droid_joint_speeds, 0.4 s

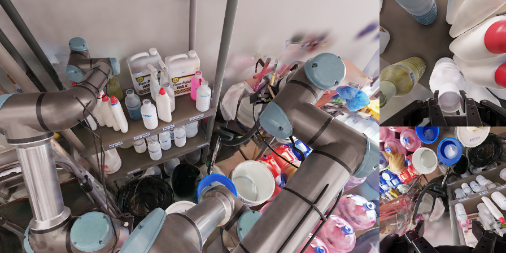R joints 45 -127 110 -94 -70 -42, 371 -318 526, 48 1 -87, -2 100 0, 88. L joints 94 -49 70 -118 -80 -55, 760 500 200, 10 18 -98, -87 50 0, 42. Camera -114 -35 1079, 57 -2 -82, -1 -100 2

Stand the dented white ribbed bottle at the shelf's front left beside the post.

[0.00, 0.00, 0.00, 0.00, 0.00, 0.00, 0.00, 0.00, -0.01, -0.12, 0.13, 0.00, 0.00, 0.98]
